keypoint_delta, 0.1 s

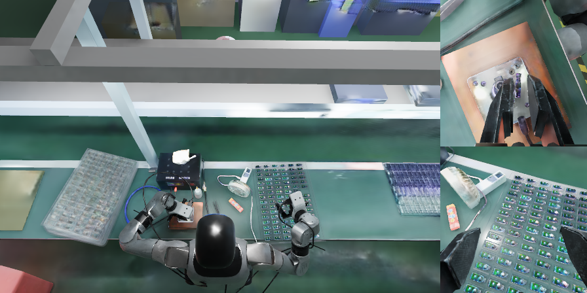R 288 1024 325, -29 60 74, 93 0 36, 82. L -141 1133 278, 48 85 -23, -40 -2 -92, 12. Camera 1186, 1 87 50, 100 -1 0

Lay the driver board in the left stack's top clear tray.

R500500500 L500503500502500507497500493
